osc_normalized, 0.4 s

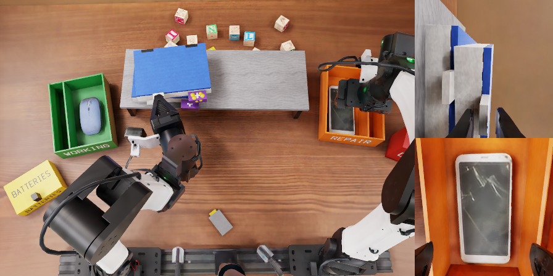R 373 -332 92, 20 3 -98, -14 -99 -6, 77. L 362 146 150, 94 33 -8, 7 3 100, 20. Camera 24 27 902, 31 1 -95, -2 -100 -2

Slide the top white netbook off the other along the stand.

[0.000, 0.000, 0.000, 0.000, 0.000, 0.000, -0.62, 0.004, -0.002, -0.004, -0.007, -0.007, 0.002, 0.81]
